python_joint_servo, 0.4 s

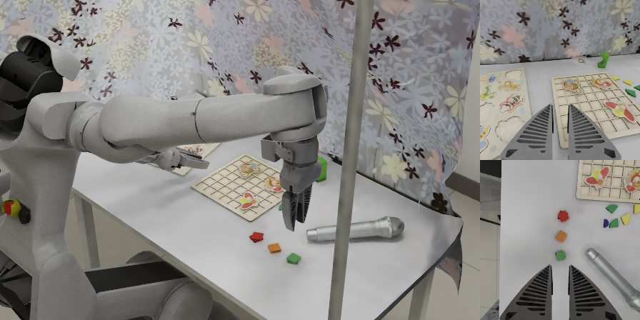R joints 69 -64 -152 -126 30 -41 57, 407 -297 122, 0 0 -100, 100 7 0, 31. L joints 90 20 18 -147 -40 61 42, 477 92 70, 81 -13 -57, -16 -99 0, 28. Camera -683 -1147 1235, 60 57 -57, 69 -73 0
right.servo_j([1.196, -1.114, -2.648, -2.202, 0.525, -0.717, 0.992])
right.gripper.move(0.031)
left.servo_j([1.570, 0.348, 0.310, -2.569, -0.690, 1.067, 0.726])
left.gripper.move(0.028)

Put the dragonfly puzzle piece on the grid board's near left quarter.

left.servo_j([1.667, 0.386, 0.195, -2.605, -0.706, 1.022, 0.688])
left.gripper.move(0.030)
